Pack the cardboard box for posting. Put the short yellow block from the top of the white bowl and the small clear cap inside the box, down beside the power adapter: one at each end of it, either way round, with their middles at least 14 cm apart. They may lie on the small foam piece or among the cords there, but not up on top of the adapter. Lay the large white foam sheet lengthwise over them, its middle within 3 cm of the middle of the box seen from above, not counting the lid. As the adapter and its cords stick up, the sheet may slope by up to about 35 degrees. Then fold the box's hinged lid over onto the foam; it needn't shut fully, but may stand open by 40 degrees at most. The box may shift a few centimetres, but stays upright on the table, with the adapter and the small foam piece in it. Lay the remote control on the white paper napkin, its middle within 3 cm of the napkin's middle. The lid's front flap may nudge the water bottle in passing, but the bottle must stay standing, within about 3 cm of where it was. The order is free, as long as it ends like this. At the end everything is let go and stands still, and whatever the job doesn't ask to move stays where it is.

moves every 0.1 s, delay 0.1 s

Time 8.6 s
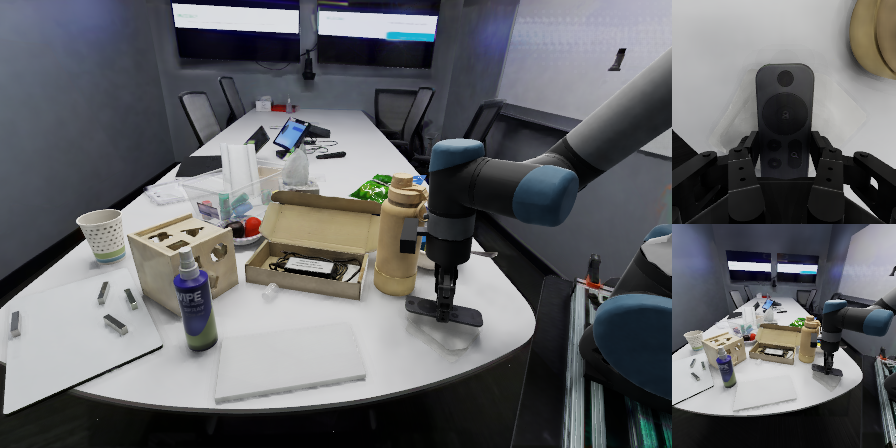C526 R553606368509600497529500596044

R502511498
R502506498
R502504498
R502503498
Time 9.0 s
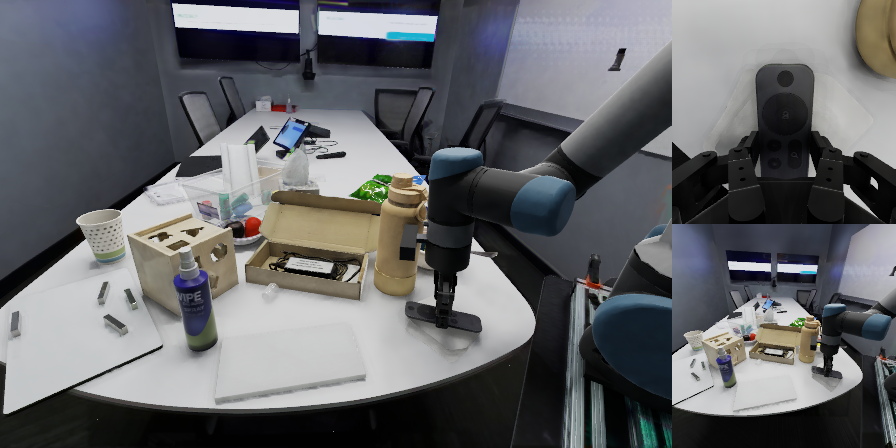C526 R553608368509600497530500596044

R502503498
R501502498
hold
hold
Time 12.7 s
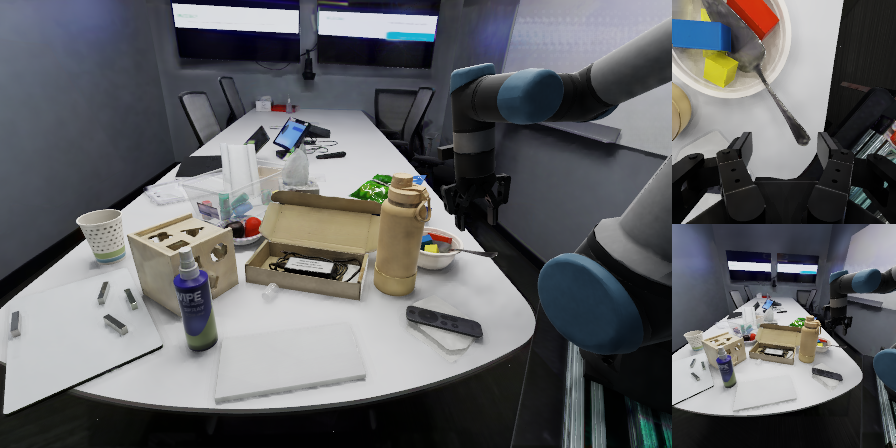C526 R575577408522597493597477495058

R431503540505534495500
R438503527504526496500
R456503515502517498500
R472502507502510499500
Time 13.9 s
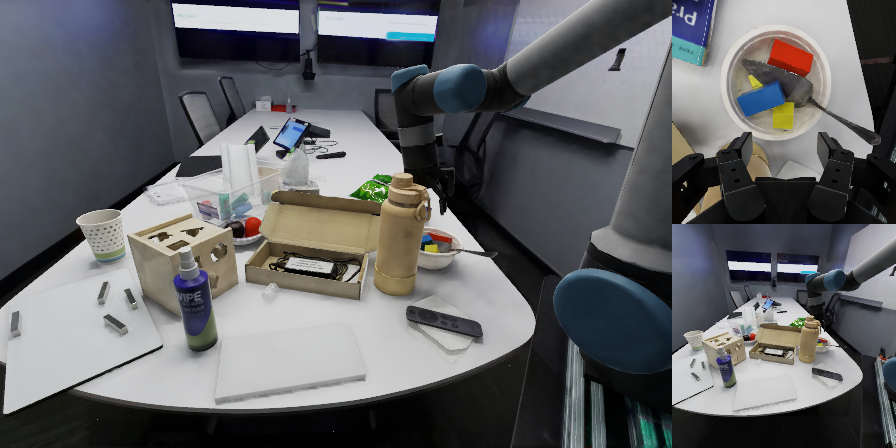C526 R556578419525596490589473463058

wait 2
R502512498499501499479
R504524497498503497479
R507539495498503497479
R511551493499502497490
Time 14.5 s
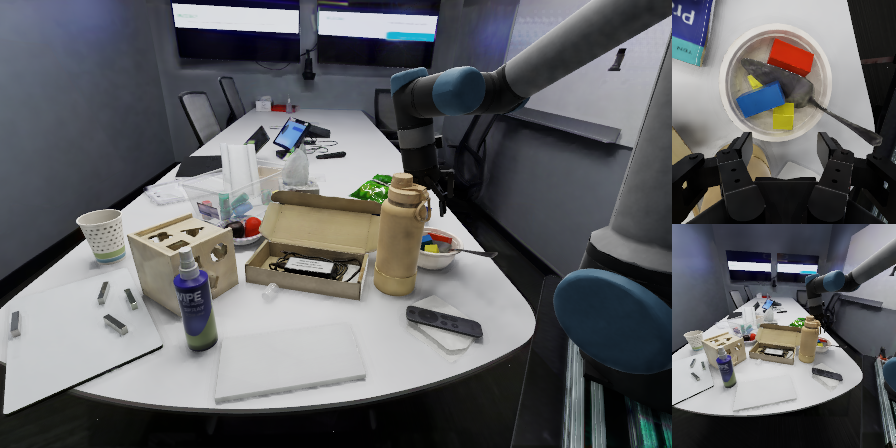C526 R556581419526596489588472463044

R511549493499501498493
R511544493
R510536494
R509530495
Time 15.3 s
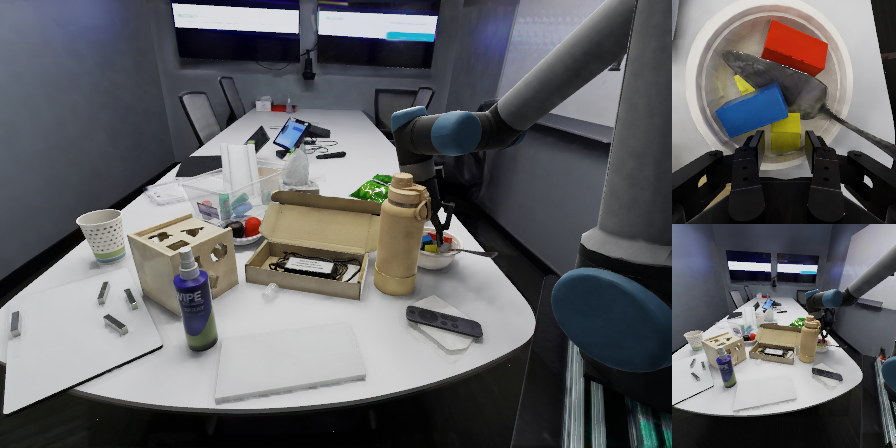C526 R560597417527596489588471462037

R504508498
R503505498
R502503498
R502502498
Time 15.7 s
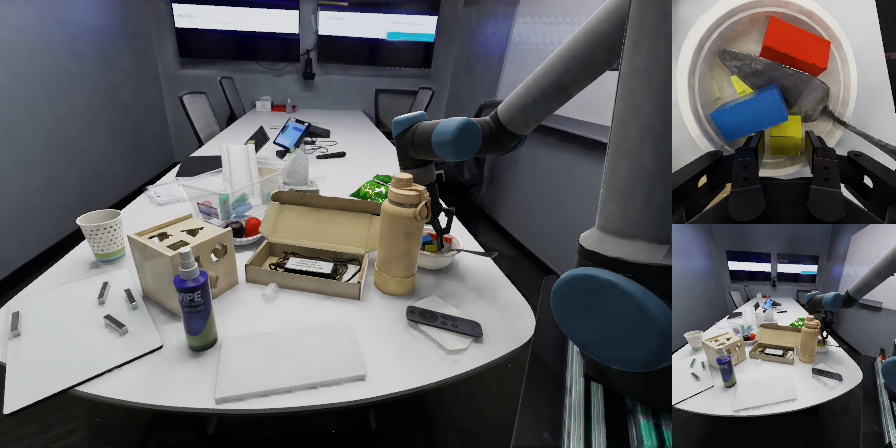C526 R560599417527596488588471462037

R502502499
R501501499
hold
hold
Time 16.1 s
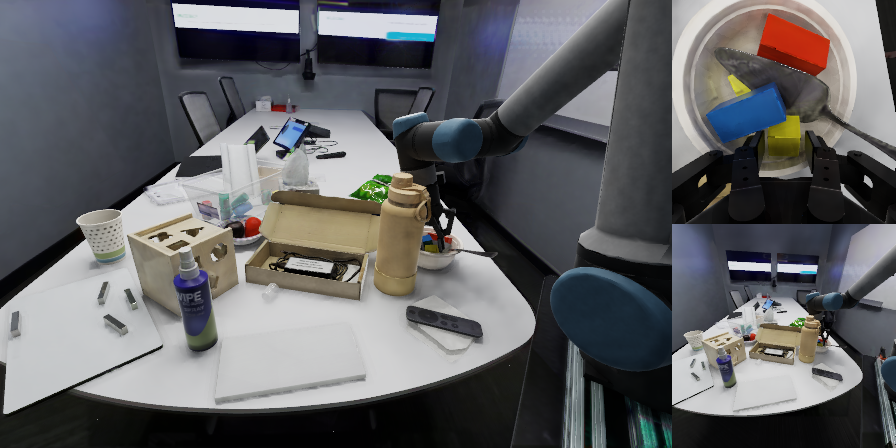C526 R561599416527595488588470462037

hold
hold
R500500500500500500463
R500500500500500500463
R500499500500500500463
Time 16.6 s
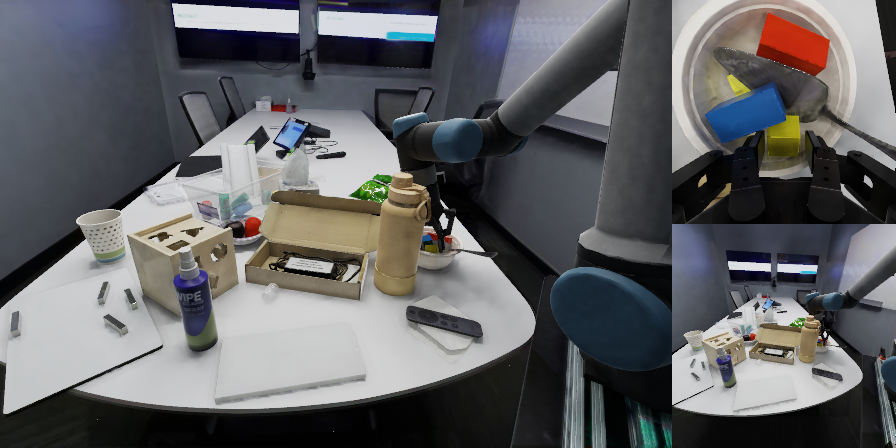C526 R561599416527595488588470462037

hold
R500499500500500500473
R500499500500500500473
R498486501500500500473
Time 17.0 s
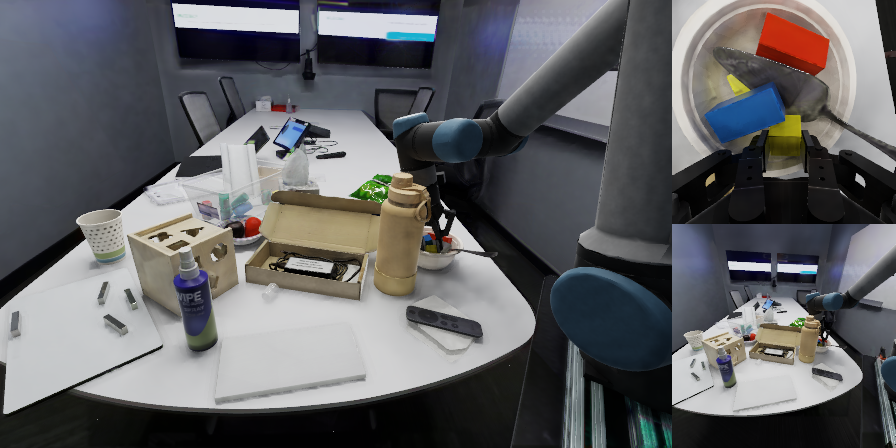C526 R561599416527595488588470462027

R495473503
R493453503501499502490
R492437504502498503490
R471432509503497506490
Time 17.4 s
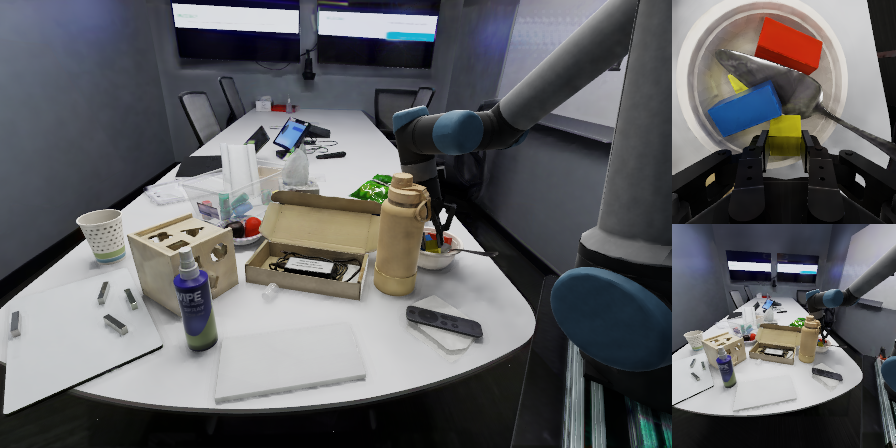C526 R560593416527595488588470462027

R450432514503495508490
R426446519504495509490
R408460523504494510490
R396474521504494510490
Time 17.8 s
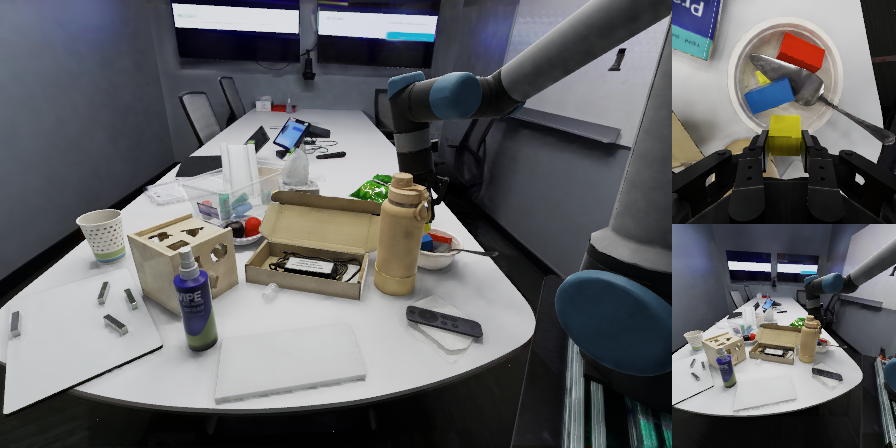C526 R548578420521597491591477465027

R389485518503494510490
R386494512503494510490
R384500506503494509490
R383506498503494509490
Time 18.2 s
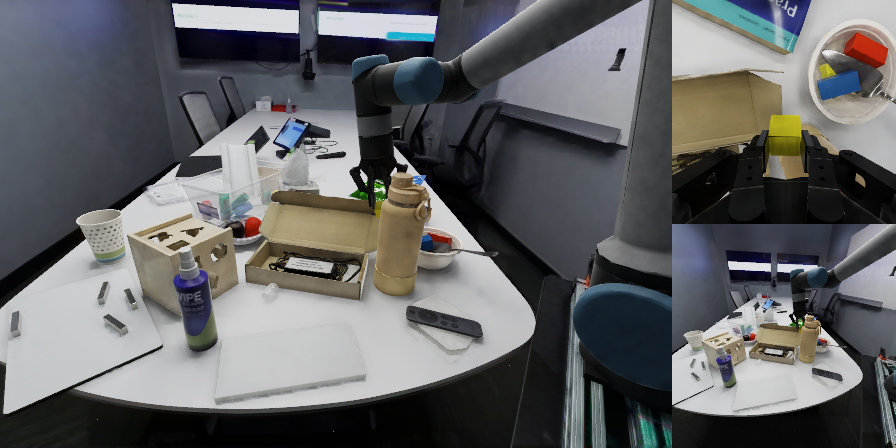C526 R523575425514599495594485469027

R383510493503494509490
R383514486503494509490
R384517481503494509490
R392527478502495509490
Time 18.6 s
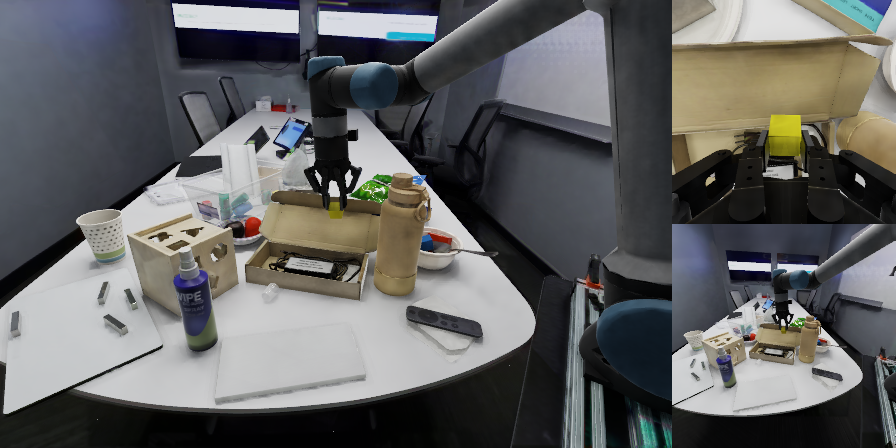C526 R495577424507600498596492473027

R399535477502495508490
R424551481502497506490
R447565486501498504490
R468566491501499503490
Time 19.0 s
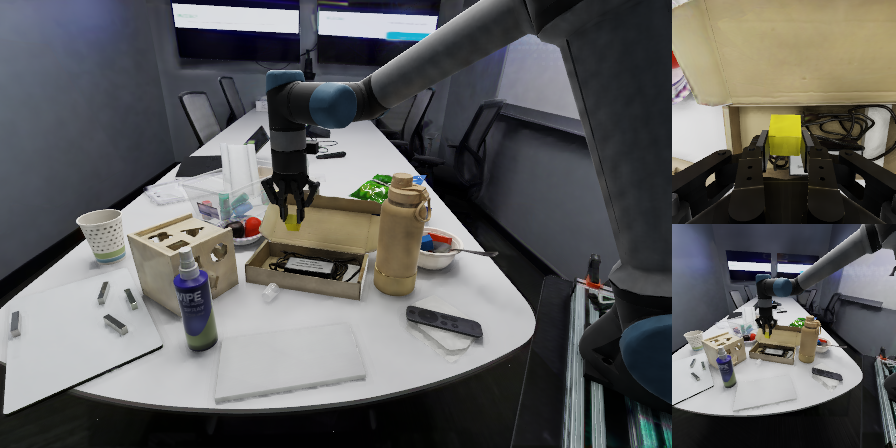C526 R474587420501600500597498477027

R482563495
R490551497
R495541497
R497528497
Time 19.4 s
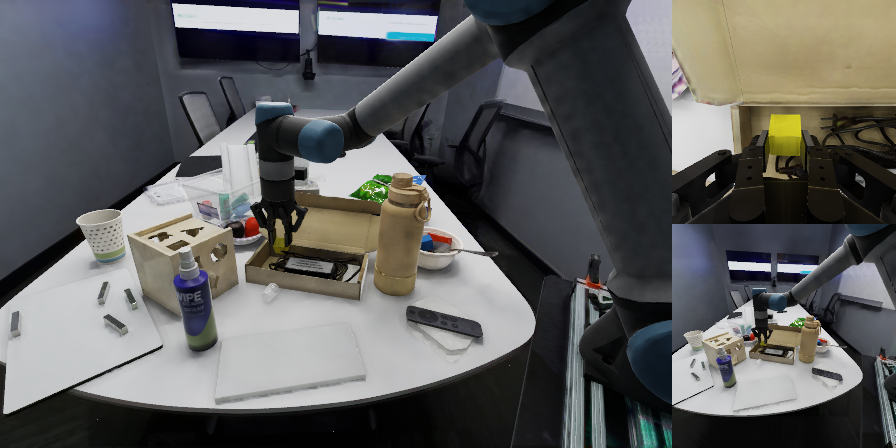C526 R470600419500600500597500477027

R499518497
R499511497
R499506497
R499504497
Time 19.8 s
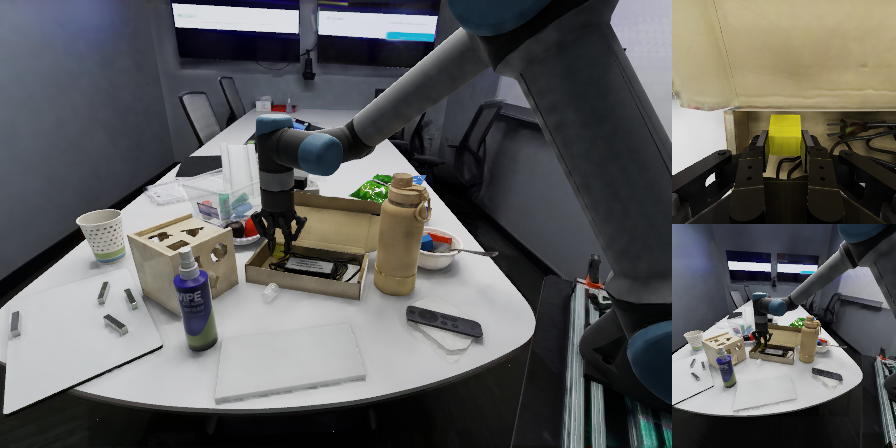C526 R469604419500600500597500477027

R499503497
R499503498
R500502498
hold
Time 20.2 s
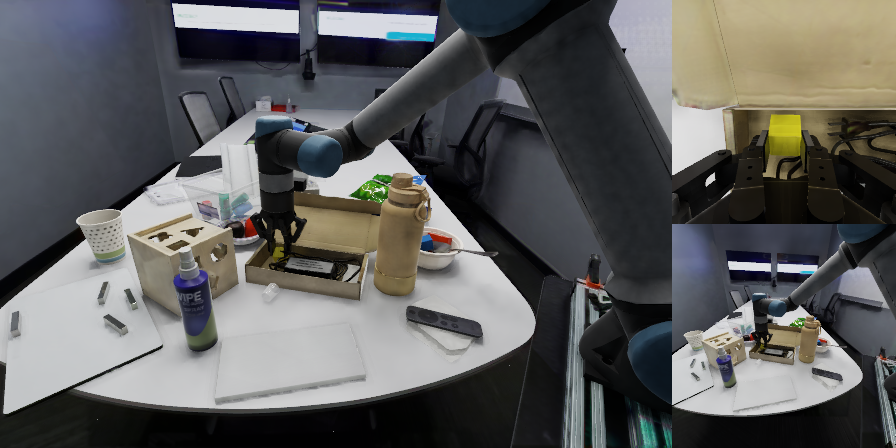C526 R469605419500600500597500477027

hold
hold
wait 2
R500499501500500500514
R500499501500500500510
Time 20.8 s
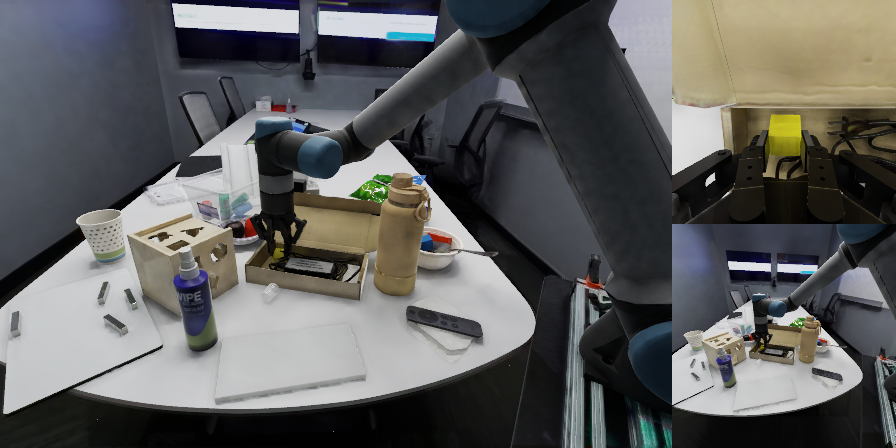C526 R469605418500600500597500477027

R500499501500500500510
R500499501500500500510
R500486501500500500506
R500473501
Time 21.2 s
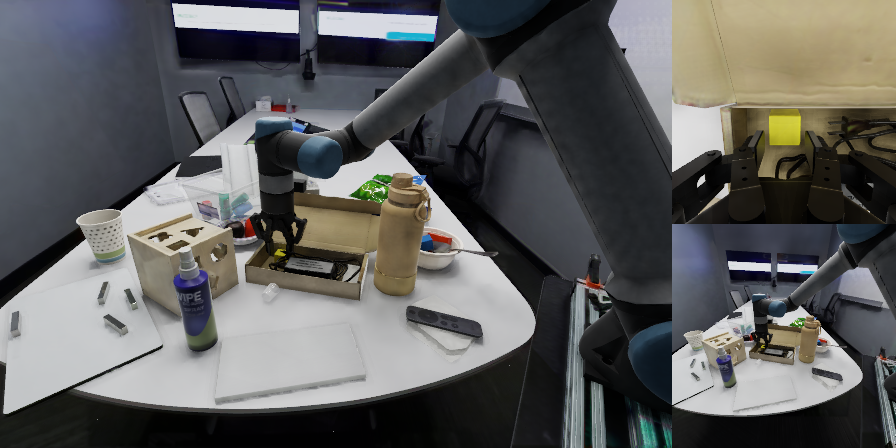C526 R469605418500600500597500477037

R499452494500503500500
R498434487500507500500
R498442462501510500500
R497454438501513500500
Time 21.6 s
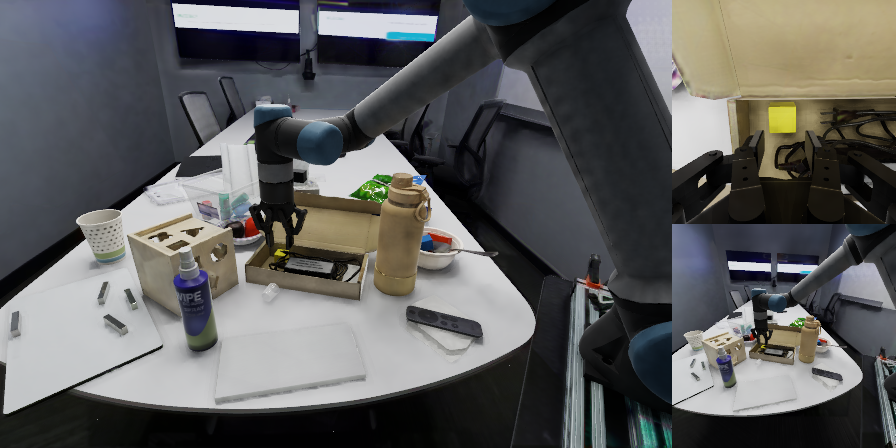C526 R470595416501600499597499474037

R497472423501513501500
R497486414501513501500
R498494424500511501500
R499498436500509500500
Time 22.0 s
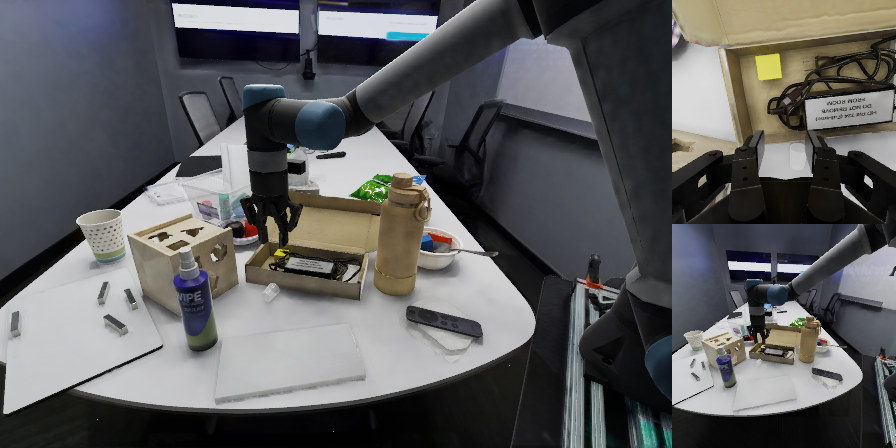C526 R468589398501600500593499464037

R499499456500506500500
R500499472500503500500
R500498485
R500498492
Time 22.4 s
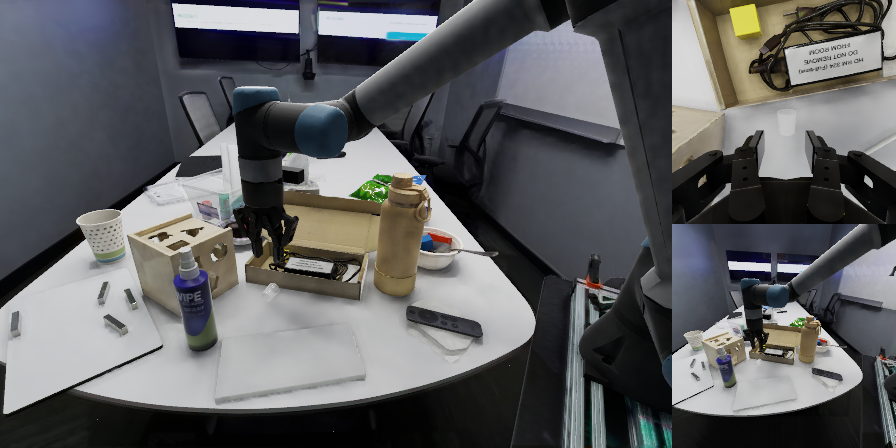C526 R468589388501600499591499459037

R499497496
R499497498
R499497499
R500498500
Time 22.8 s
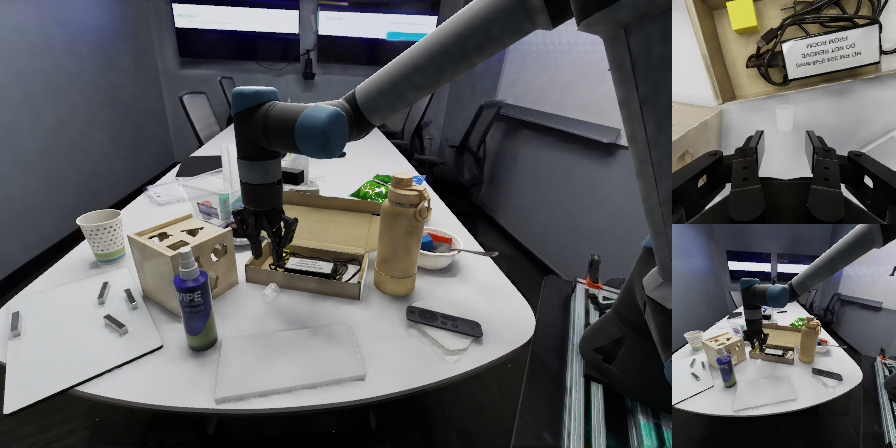C526 R468589387501600500591499459037

hold
hold
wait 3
R500513500500500500507
R500526500500500500507
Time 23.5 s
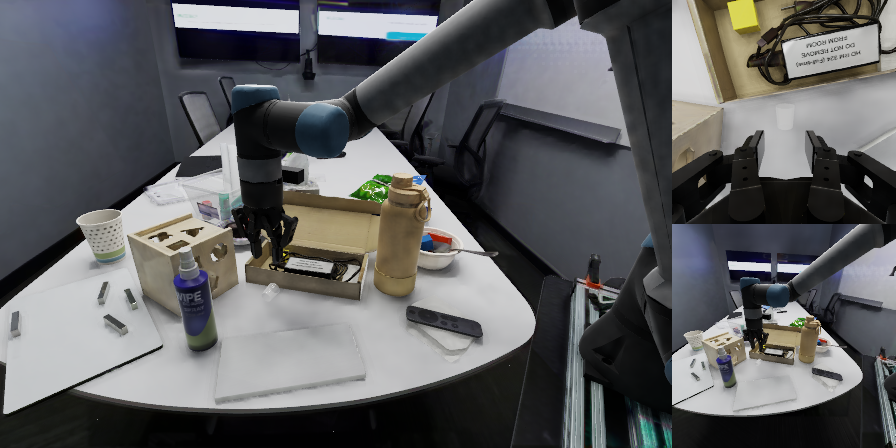C526 R468589387500600500591500459037

R501544500500500500507
R501559500500500500507
R502560500
R502556500
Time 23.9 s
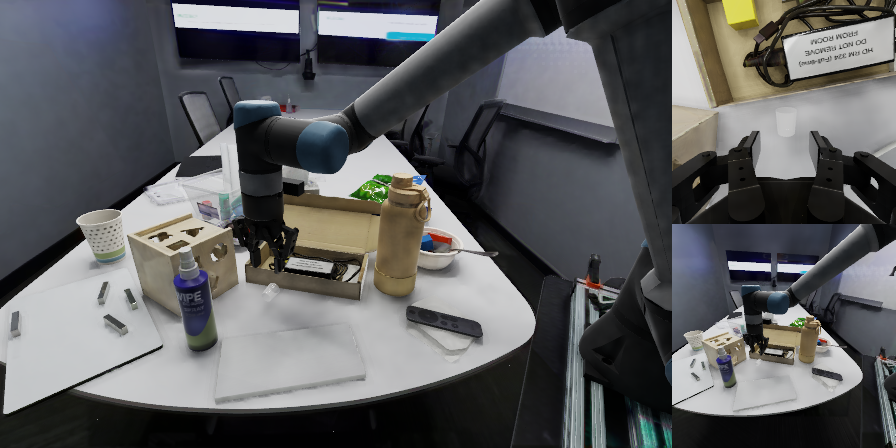C526 R468598387500600500591500459044

R502546500
R502538500
R502527500
R502519500
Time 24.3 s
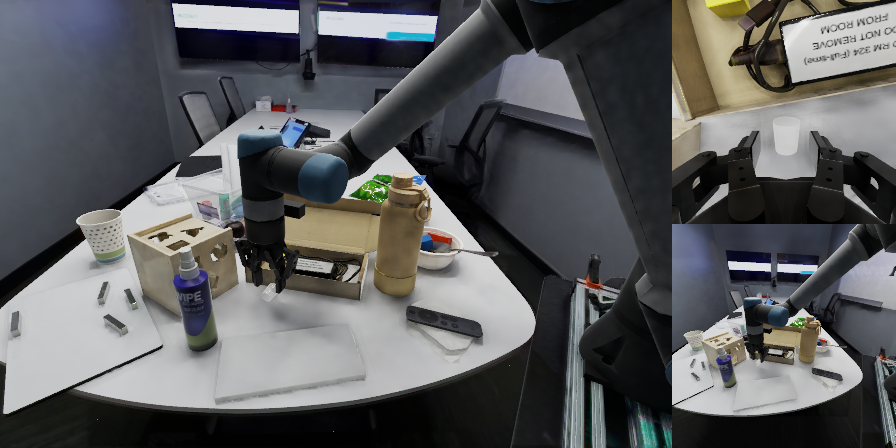C526 R468608387499600500591501459044

R501512500
R501508500
R501506500
R501503501
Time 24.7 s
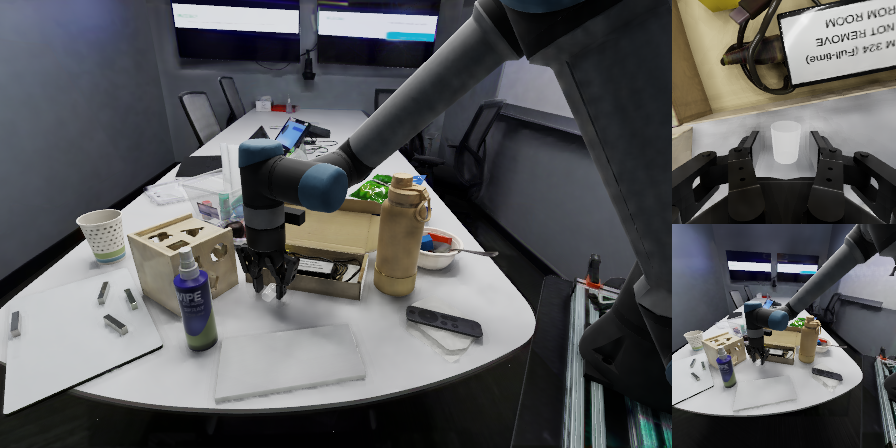C526 R468611387500600500591500459044

hold
hold
hold
hold
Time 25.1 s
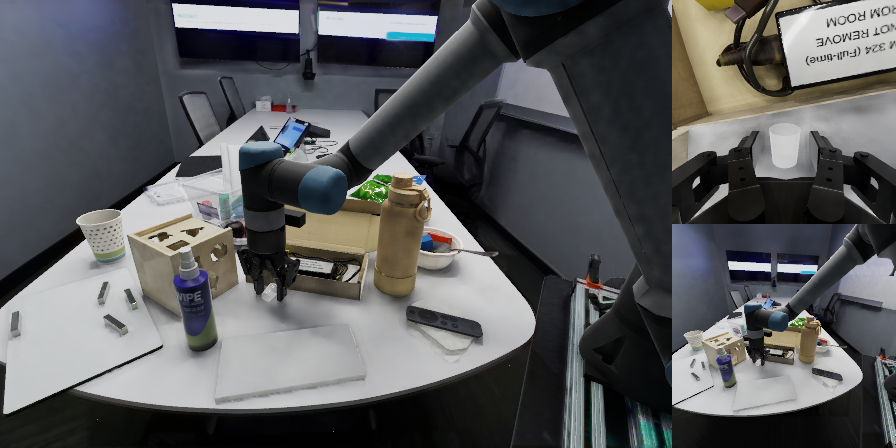C526 R469612387500600500591499459044

R500498500
R499498500
R499498500
R499498500
R499498500
R499498500
R499498500500500500460
R499498500500500500460
R499499500500500500460
hold
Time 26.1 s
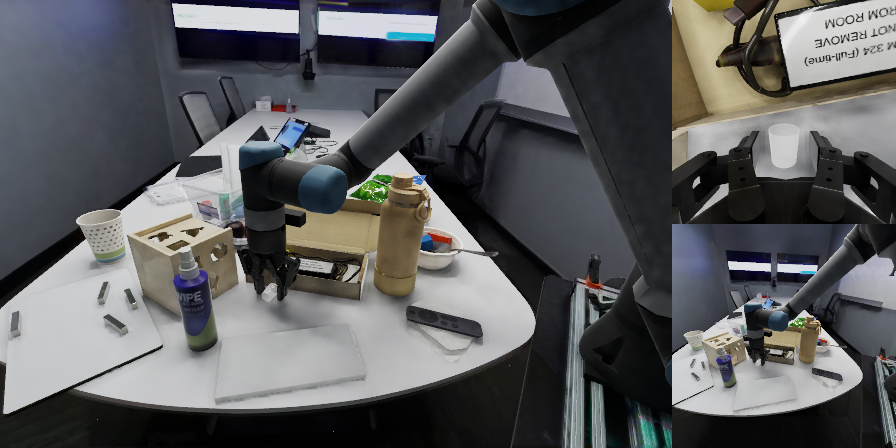C526 R468611387500600500591500459030

R499499500500500500470
R500500500500500500476
R500500500500500500476
R500500500500500500476
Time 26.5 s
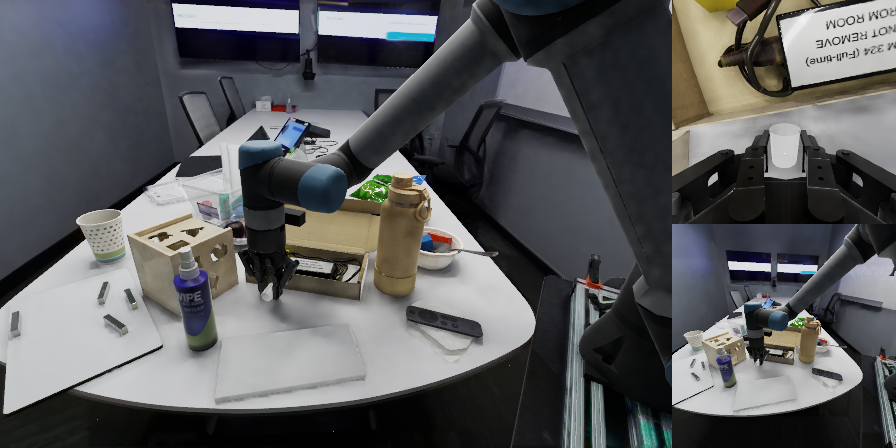C526 R468611387500600500591500459024

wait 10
R500486500
R500471500
R502447500498489499490
R504428501495477499490
R523430509491461498490
R542437518488448497490
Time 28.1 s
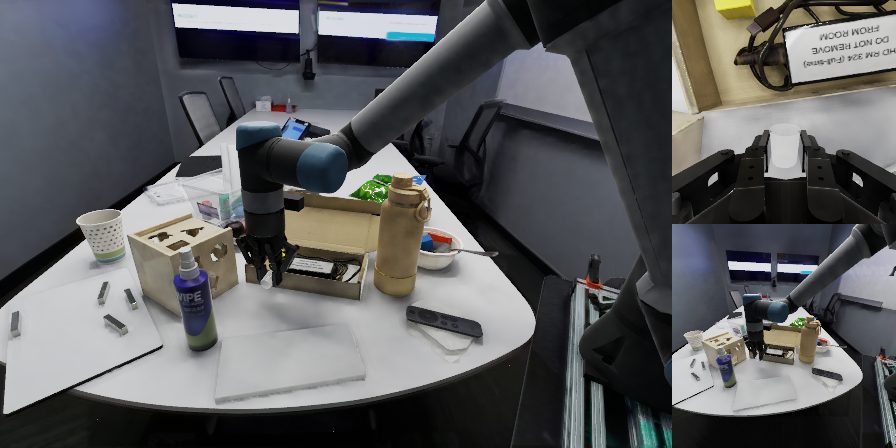C526 R469598387501600497595498470024

R566456530486440496490
R584473538484435496490
R595488543484433496490
R602499545483432496490
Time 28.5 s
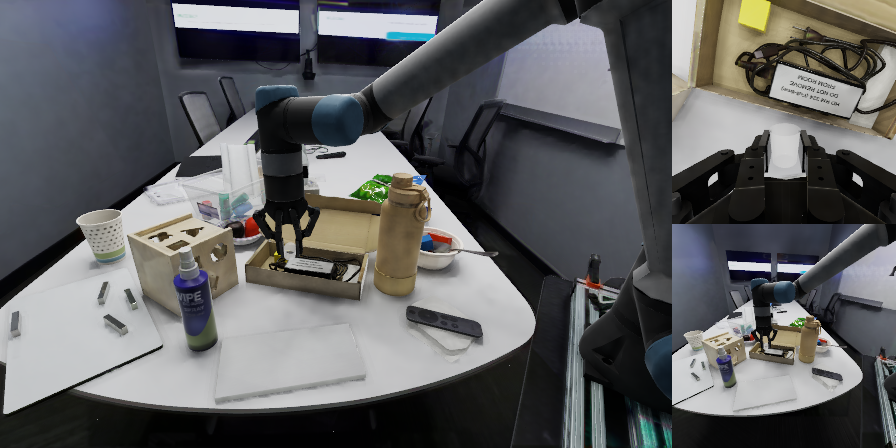C526 R484588394508599488598494520024

R589520536483434496490
R575538527484436496490
R554548515488452497490
R537553505491467497490
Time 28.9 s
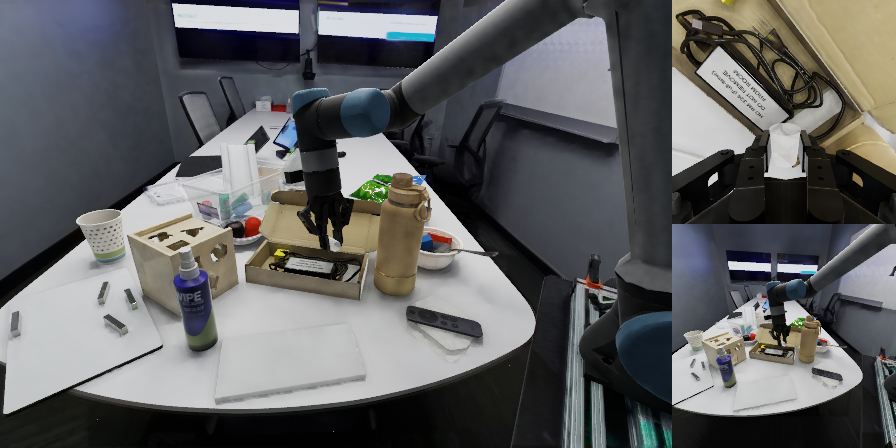C526 R504592402519597483574498567024

R524548500495482498490
R517541497497491498490
R511530497498496499490
R508520497
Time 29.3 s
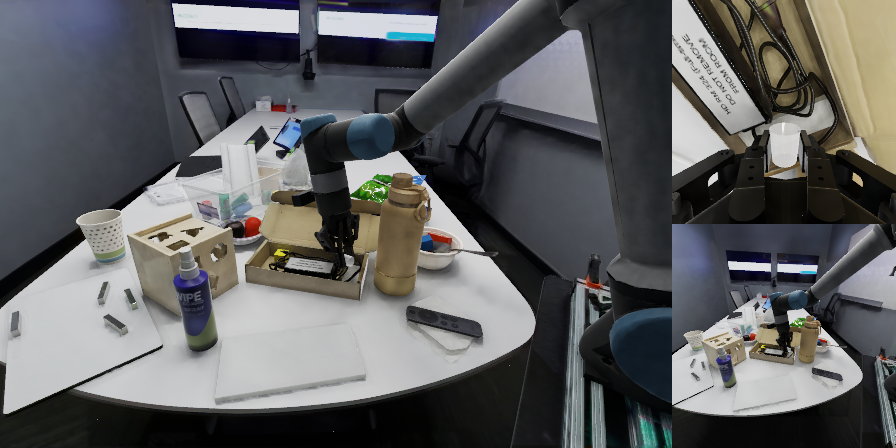C526 R509602402522596483563500578024

R506513498
R505509498
R504507499
R504506499
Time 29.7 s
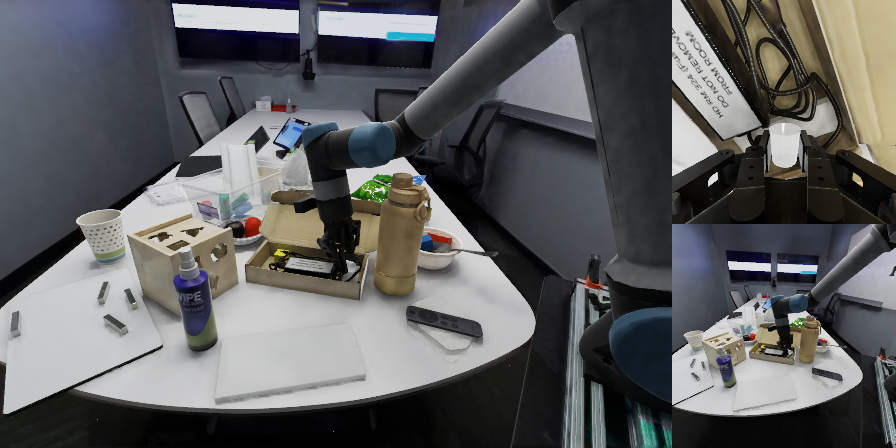C526 R510604402522596482562500578024

R503505499
R502504499
R501502499
hold
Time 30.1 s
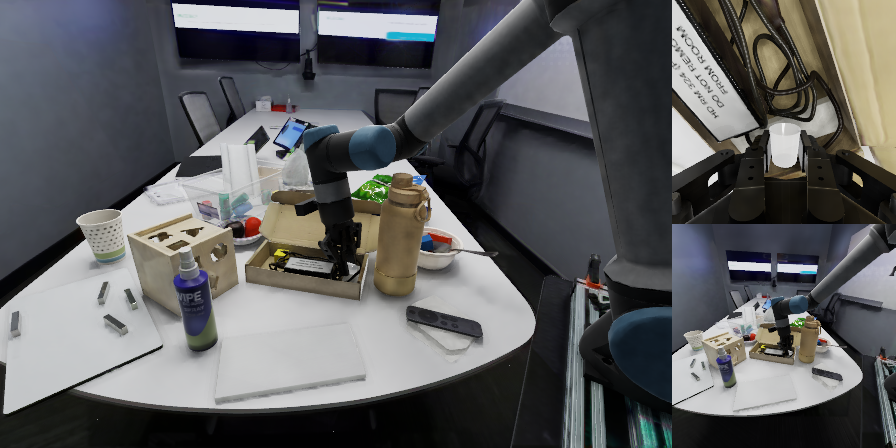C526 R510605402523596482562500578024

hold
hold
hold
R500499500500500500514
R500499500500500500512
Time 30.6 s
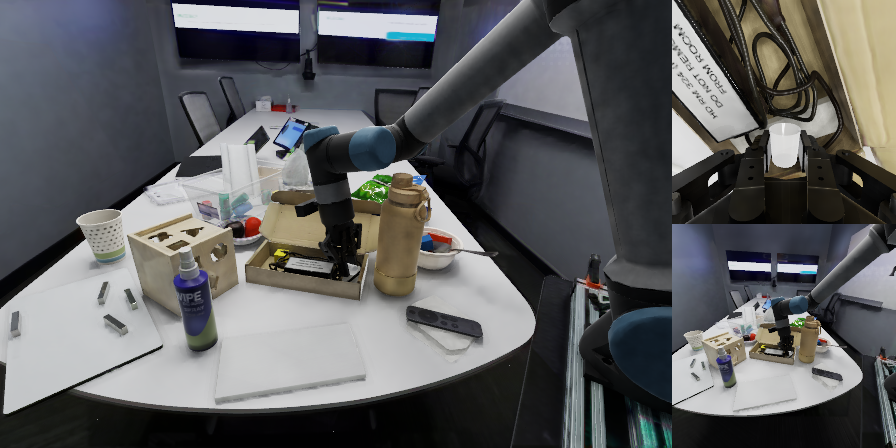C526 R510606402523596482562500578024

R500499500500500500512
R499499500500500500512
R496486503500500500508
R493472506
